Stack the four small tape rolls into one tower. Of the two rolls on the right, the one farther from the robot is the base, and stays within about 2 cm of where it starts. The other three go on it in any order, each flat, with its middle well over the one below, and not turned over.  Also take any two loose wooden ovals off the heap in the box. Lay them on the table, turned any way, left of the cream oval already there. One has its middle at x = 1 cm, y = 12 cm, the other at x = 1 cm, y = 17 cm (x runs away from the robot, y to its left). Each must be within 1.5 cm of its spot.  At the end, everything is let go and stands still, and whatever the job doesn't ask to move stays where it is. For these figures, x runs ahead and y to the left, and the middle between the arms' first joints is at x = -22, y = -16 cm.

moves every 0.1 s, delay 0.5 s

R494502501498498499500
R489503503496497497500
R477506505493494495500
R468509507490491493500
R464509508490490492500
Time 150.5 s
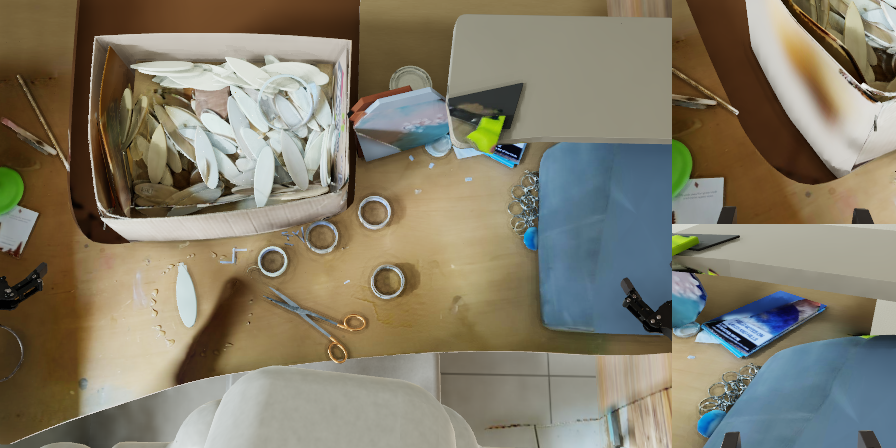C577 R609738291467529590594501534070e579701171 L388736297533558574591501459071e405696174

R464508508490489492500
R474505505493492495500
R474505505493493495500
R469509506490492493500
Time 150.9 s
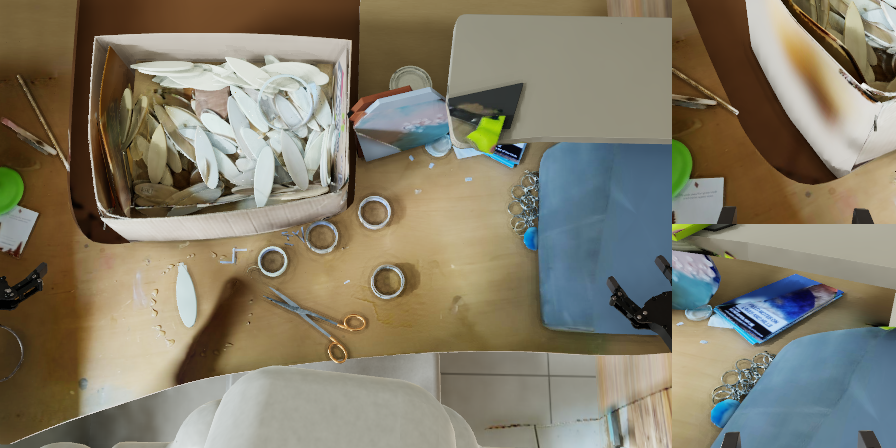C577 R602741292463540584591499540070e581700171 L388736297533558574591501459071e405696174

R473504505493492495500
R474504505493492495500
R470509507490491493500
R473504507494492494500
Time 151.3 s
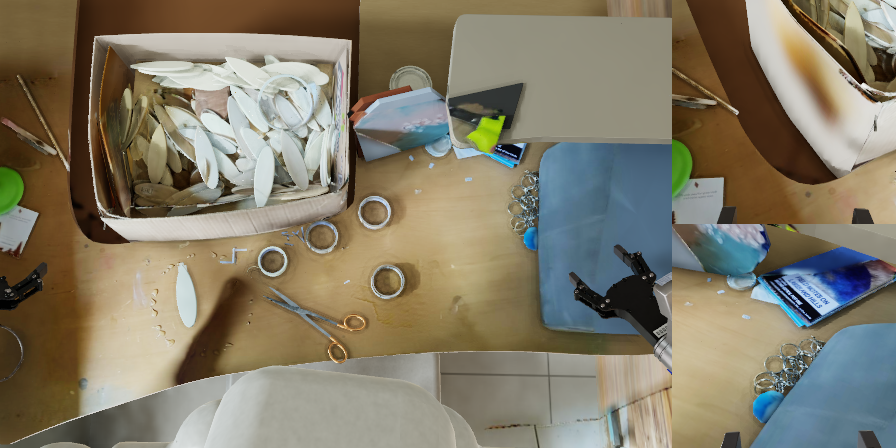C577 R589745295458556572585496552070e589696173 L388736297533558574591501459071e405696174

R473504505494493494500
R468508503490493493500
R470504504493493494500
R470504502493495494500
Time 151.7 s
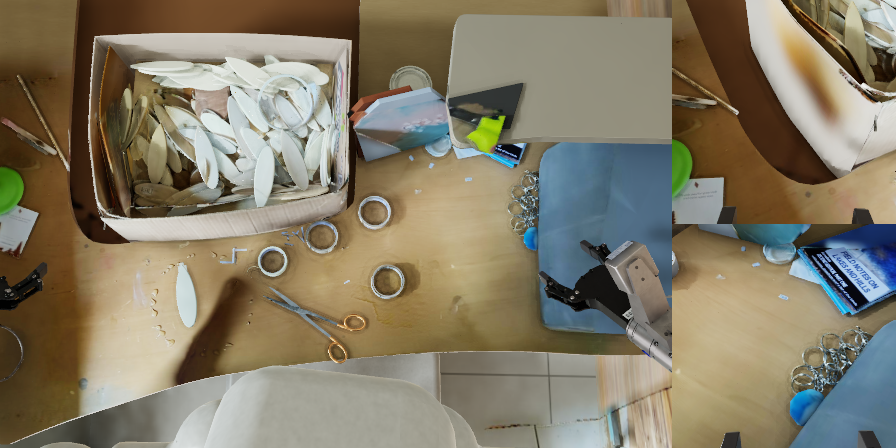C577 R579748297456567560579497561070e596695177 L388736297533558574591501459071e405696174

R467507498491496493500
R466504499492495493500
R467504497493497493500
R465504495493499493500
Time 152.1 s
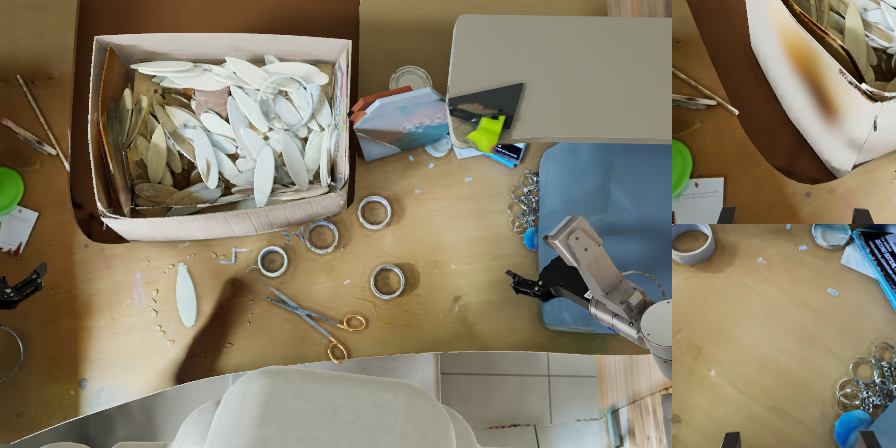C577 R567751298459578547574498568070e606695189 L388736297533558574591501459071e405696174

R463504493492499493500
R463503493493500493500
R469506487492502489500e524471582
R470509481490503487500e508486583
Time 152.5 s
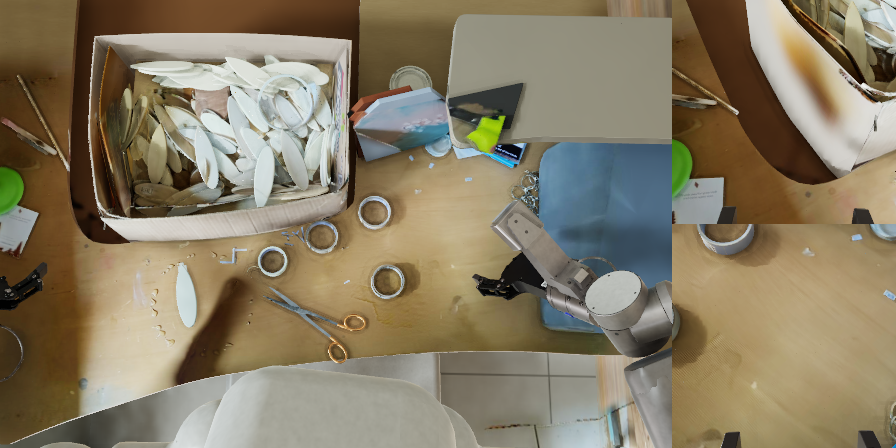C577 R554755296467588534572501569070e612696203 L388736297533558574591501459071e405696174

R482509482491503487500e503488567
R485510480490503486500e493500563
R486509483491502486500e485508557
R483507486492501488500e481510551
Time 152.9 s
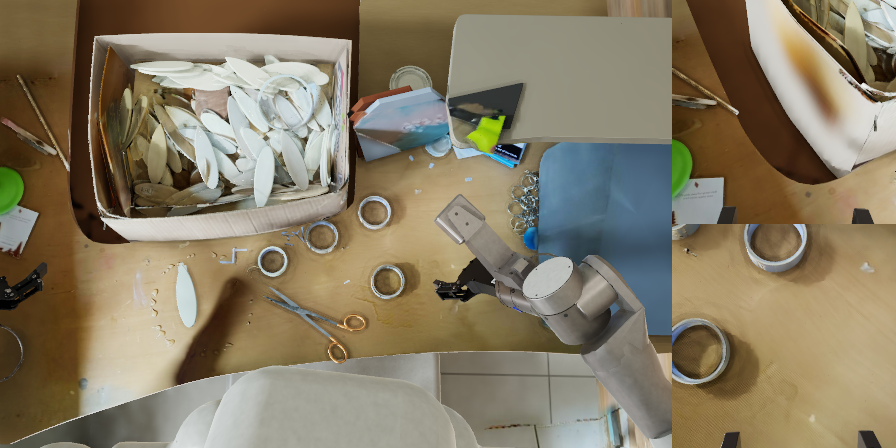C577 R541755295469591528573503569070e616697219 L388736297533558574591501459071e405696174

R483504490494500491500e482507545
R485501495497500495500e486502534
R490500499
R493501499499500498500
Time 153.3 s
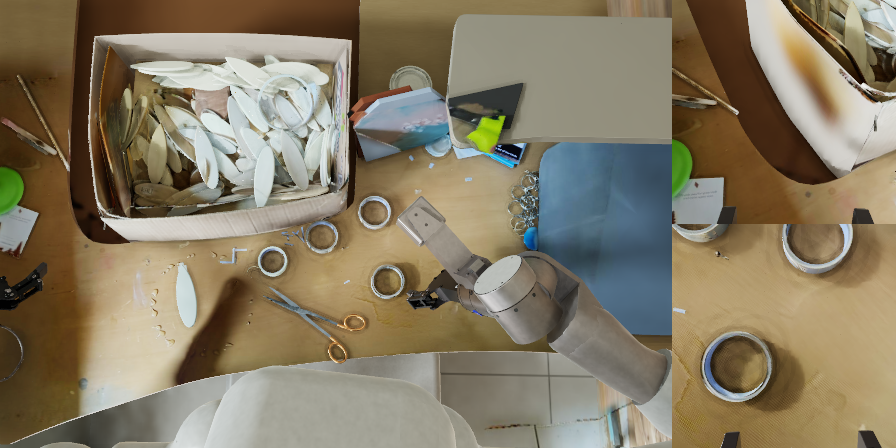C577 R534758290479596520576503564070e616696236 L388736297533558574591501459071e405696174

R494502498e496490522
R494500500499500498500
R496500500
R495500500500500499500
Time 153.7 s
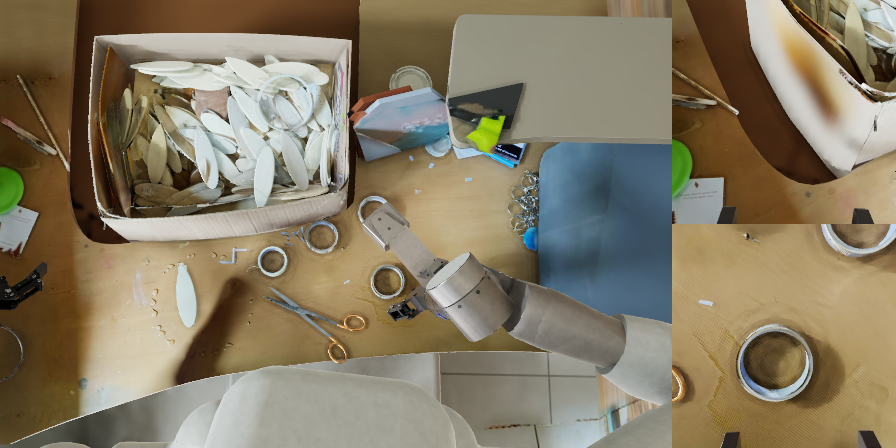C577 R529759286487598514577501564070e611697250 L388736297533558574591501459071e405696174

R495501499499501498500e496488519
R496500500e496486519
R498499503
hold
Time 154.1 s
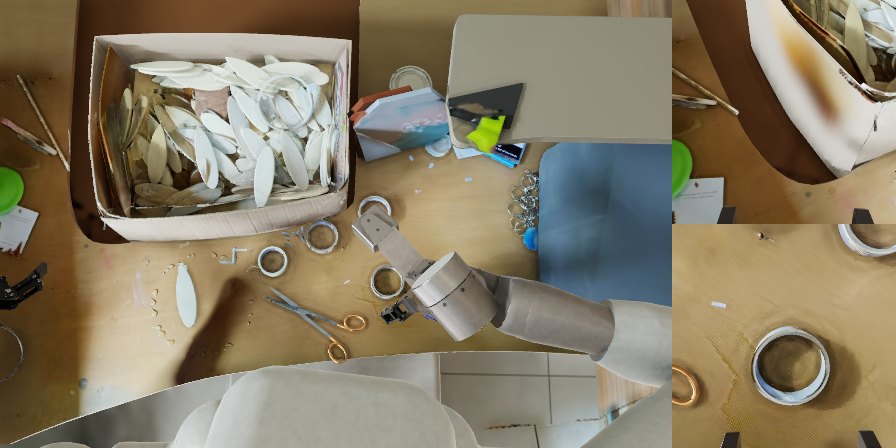C577 R526760285490599512578500563070e609694257 L388736297533558574591501459071e405696174

hold
hold
hold
R496502505500500500494
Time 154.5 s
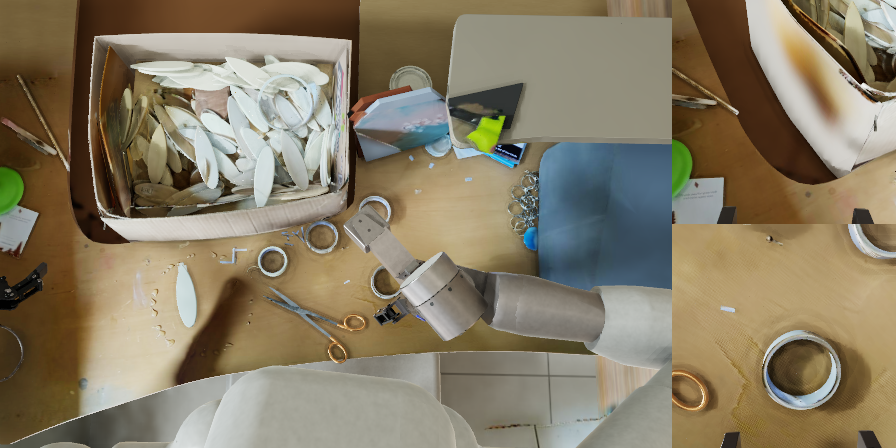C577 R525760285492599511578500562070e608692262 L388736297533558574591501459071e405696174

R492505511500500500493
R488510516500500500495
R487513518e487494520
R492510512e492487519
R499508508
R500511503
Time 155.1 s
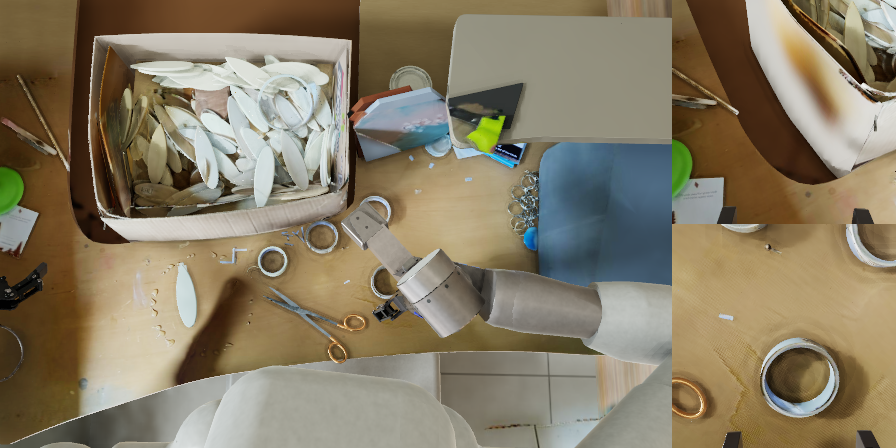C577 R523761287492599511578500562065e606691264 L388736297533558574591501459071e405696174

R500509499499500500476
R501504498499500500476e501494503
R501501499500500500486e501493504
R501500500500499500489
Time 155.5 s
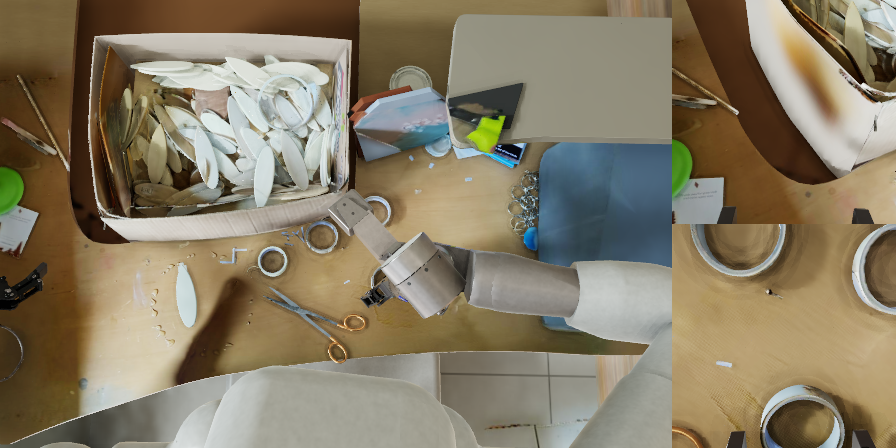C577 R520766292492599512578499562064e603690269 L388736297533558574591501459071e405696174

R501500499500500500489
R501501500500500500489
R501494500
R501487500
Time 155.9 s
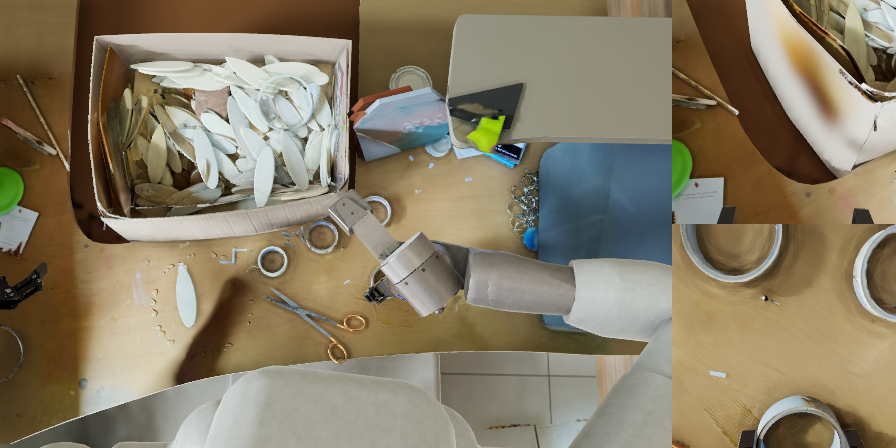C577 R520768292491599511578500562052e602690270 L388736297533558574591501459071e405696174

R500481502
R499481502e501477512
R499488503e500480511
R500494504
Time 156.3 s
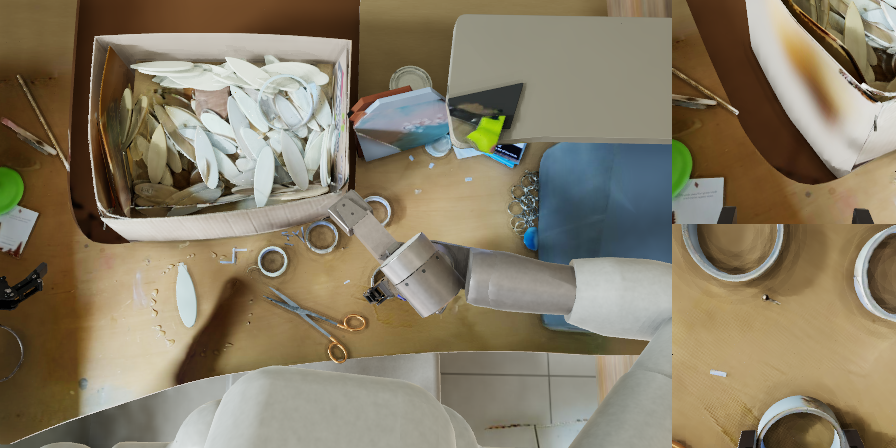C577 R520767291491599510578500562052e603688271 L388736297533558574591501459071e405696174

hold
hold
hold
hold
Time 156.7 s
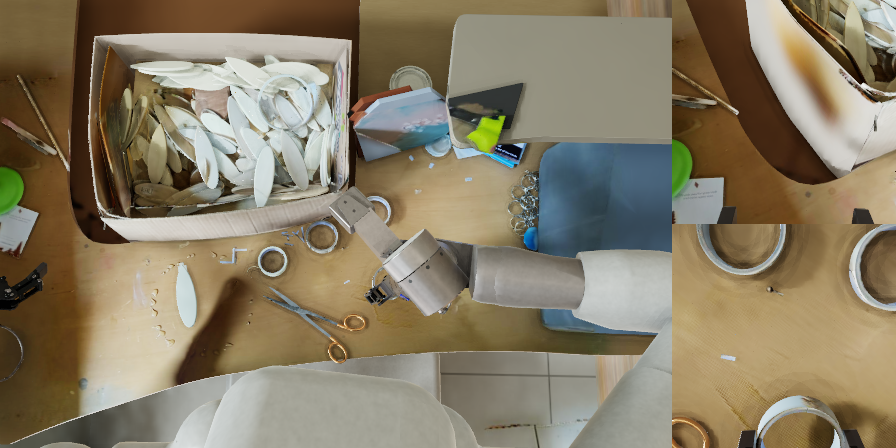C577 R520761292491599511578500562052e603684273 L388736297533558574591501459071e405696174

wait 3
R498500509
R497499517
R496498529
R494498536e488485516
R495498536e488483517
R497497535
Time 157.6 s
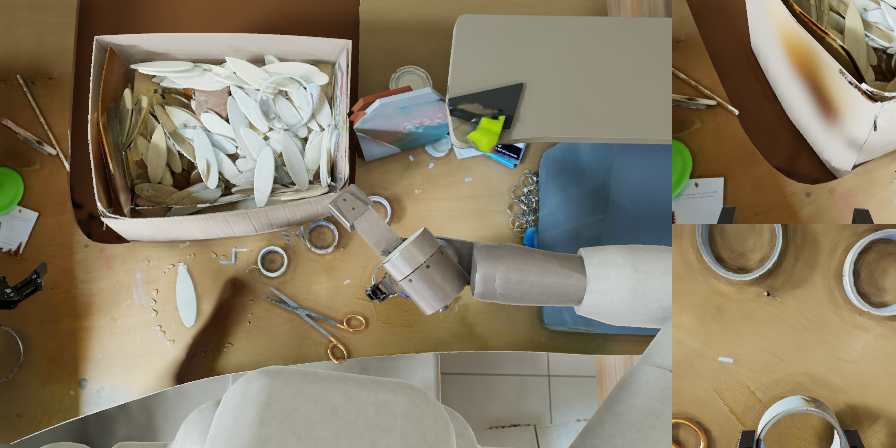C577 R520761292491599510578501563052e602682274 L388736297533558574591501459071e405696174

R497499530
R496499526
R497499521
R498499517e493490508
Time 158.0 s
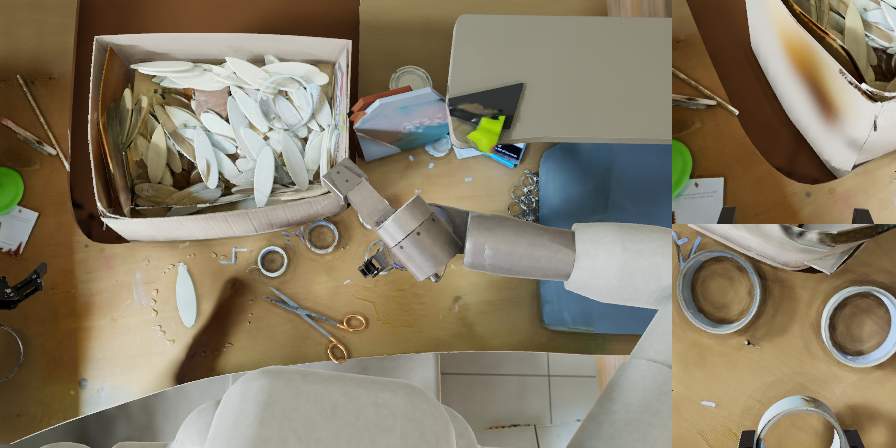C577 R517760304490599510578501563052e599679279 L388736297533558574591501459071e405696174

R499502513e494490507
R501503512
R500504508
R500504506
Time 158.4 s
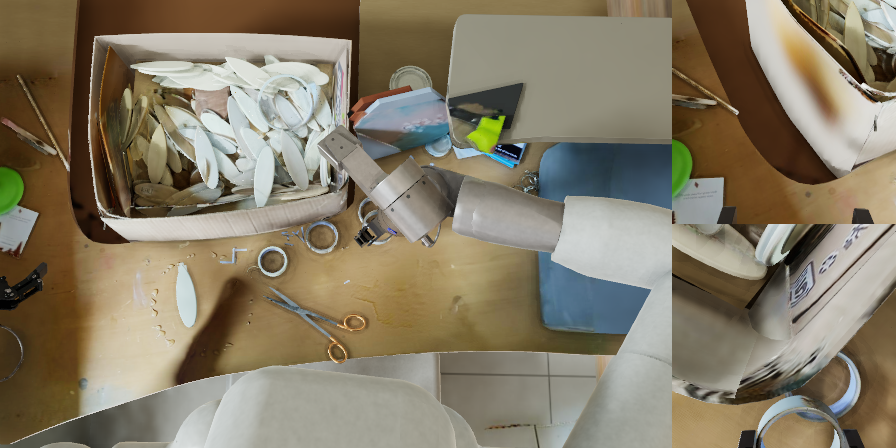C577 R516760315491599510578501563052e595676283 L388736297533558574591501459071e405696174

R500504505
R500503503e497493504
R500503502e497491504
R502504503
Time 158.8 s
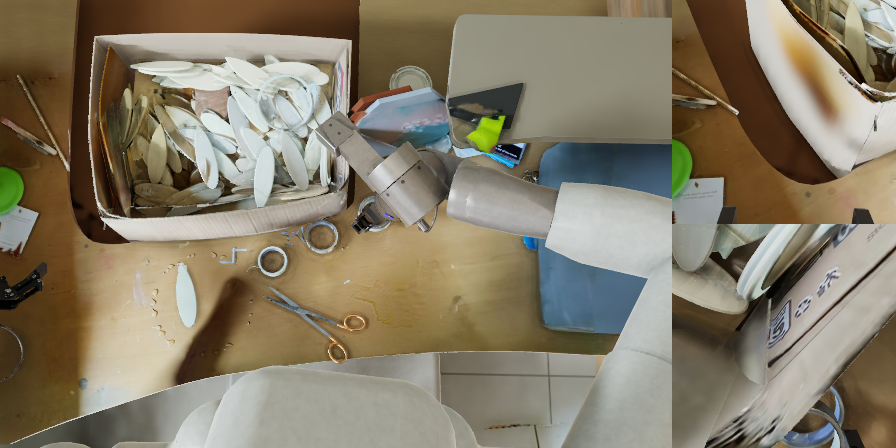C577 R515761318491599511578500563052e593675284 L388736297533558574591501459071e405696174

R502504502
R501503500
R501502500500500500514
R501502500500500500513
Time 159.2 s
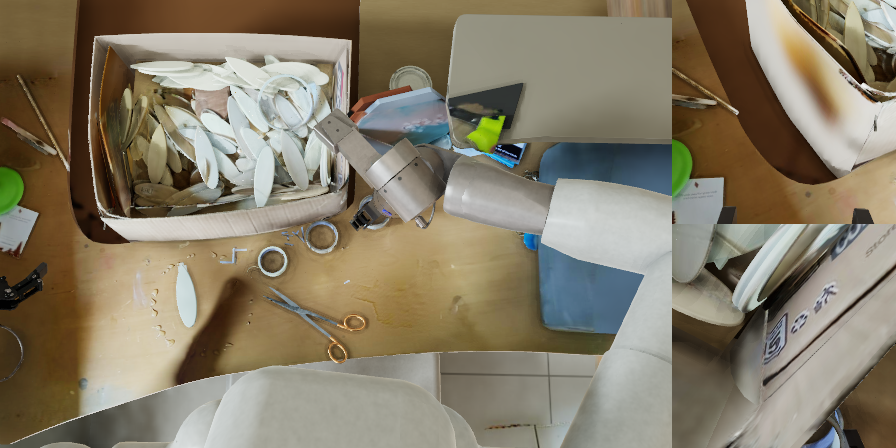C577 R515762319491599510578501563052e592674285 L388736297533558574591501459071e405696174

R501501500500500500509e499496502
Re499496502
R500499502
hold
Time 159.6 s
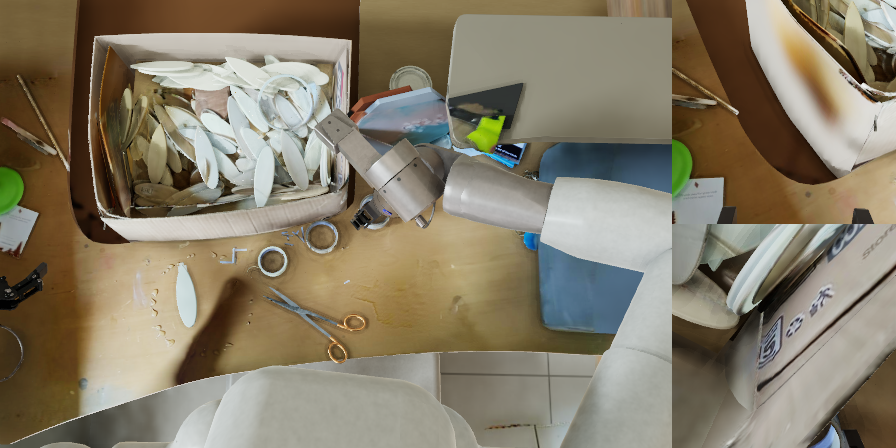C577 R515763320491599511578500563054e592673286 L388736297533558574591501459071e405696174

hold
hold
hold
hold
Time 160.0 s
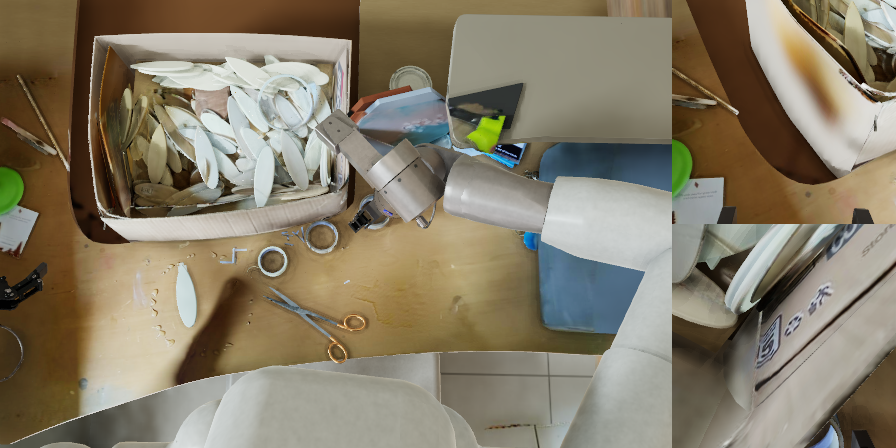C577 R515763320491599511578500563063e592672286 L388736297533558574591501459071e405696174

hold
R500490500
R500479500
R495483497502502501500
R490492494504505502500
R481498483505507503500
R475500478506509503500
R479501478503506503500
R483502481503504503500
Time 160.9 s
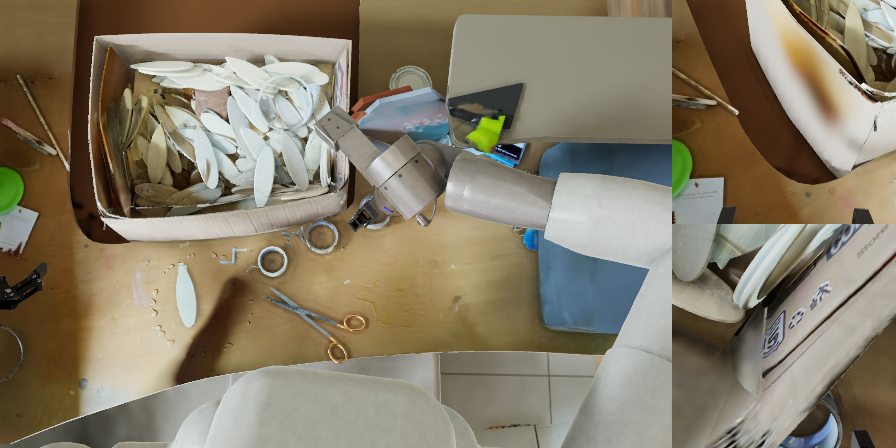C577 R514758319490599513580500560063e591671286 L388736297533558574591501459071e405696174

R484502485504505502500
R484503484503504502500
R488503488502503502500
R491503489501503501500e492498504
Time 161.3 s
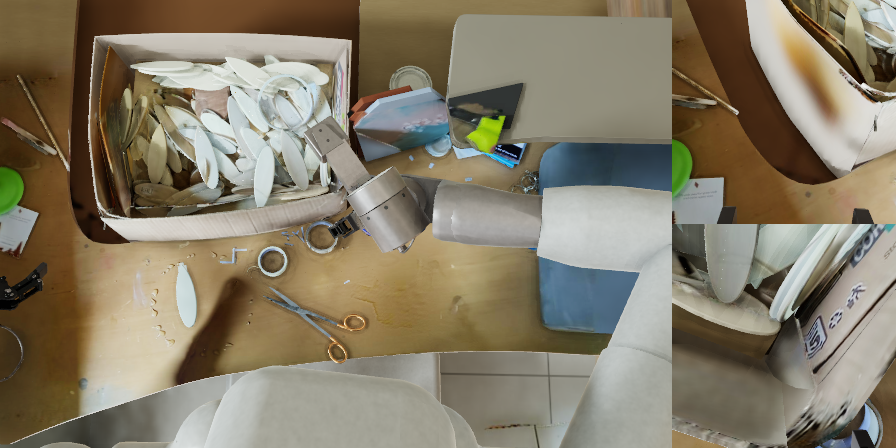C577 R506757313488597522586499550063e589673287 L388736297533558574591501459071e405696174

R494502492e492494505
R496500495502501500500
R496500497
R495502494501501501500
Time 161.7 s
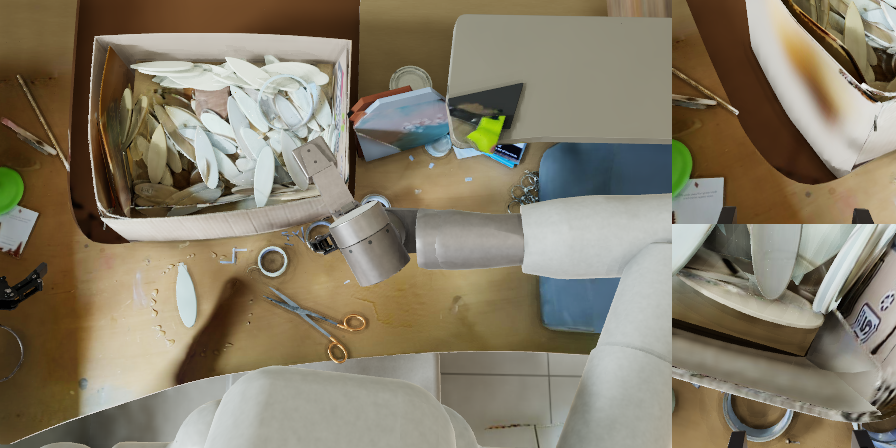C577 R500758309487595528590500544063e586675288 L388736297533558574591501459071e405696174

R496502495e494495504
R496502494500501501500e493492505
R496500496501501501500
R498500496
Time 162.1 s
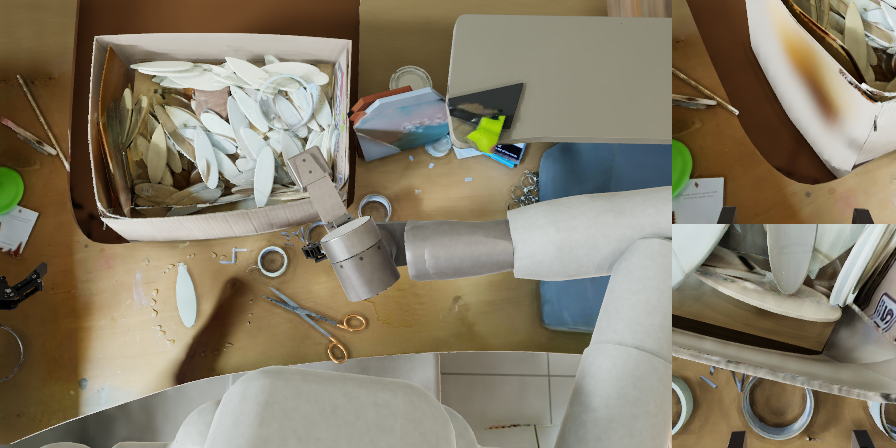C577 R498758307487595530591499542063e583675290 L388736297533558574591501459071e405696174

R500500498
hold
hold
R498504503
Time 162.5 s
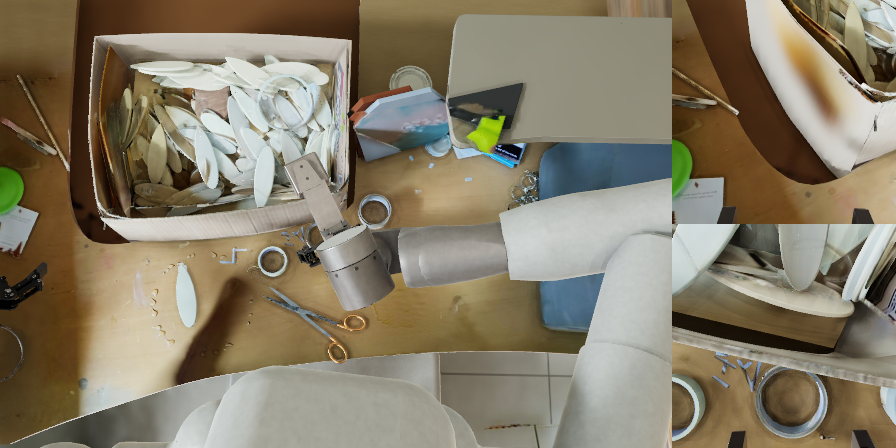C577 R496759306486594531592501540063e582674291 L388736297533558574591501459071e405696174

R496508508
R495515511
R495520512
R498519506
R500515501
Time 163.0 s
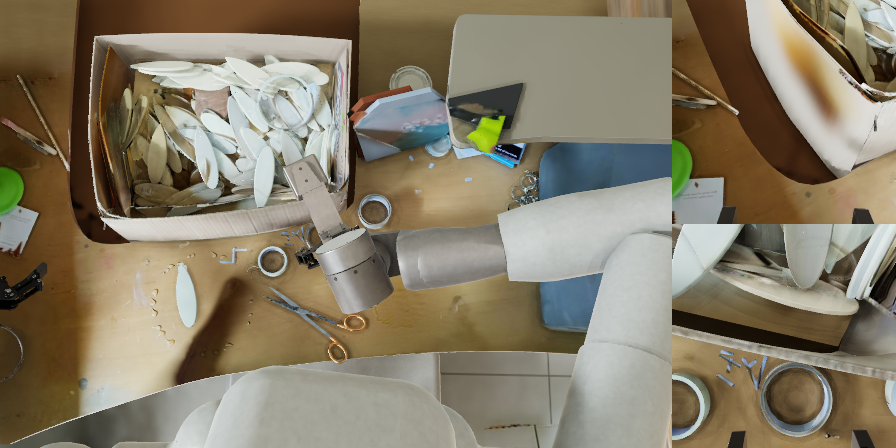C577 R496760307486594531592500540063e580675291 L388736297533558574591501459071e405696174

R500509499500500499476e495500502
R500503499500500499476e496498502
R499500500500500500485
R500500500500500500489
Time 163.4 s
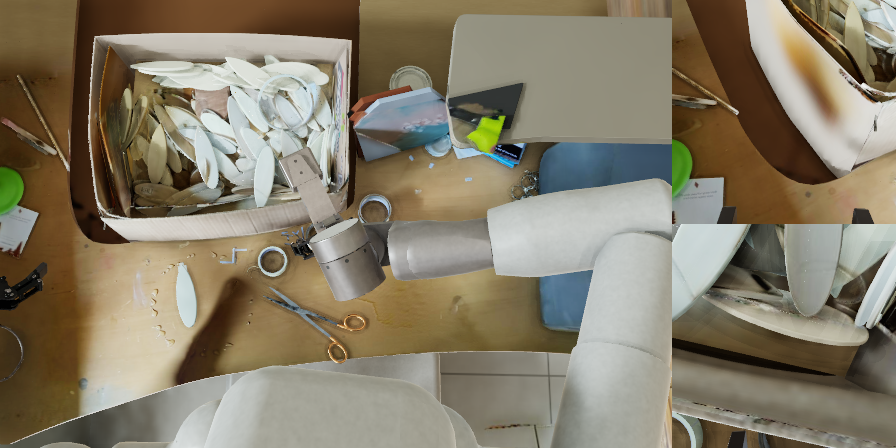C577 R494766311486594532592500540063e578676291 L388736297533558574591501459071e405696174

R500500500500500500489
R500500500500500500489
R500494500
R500489499
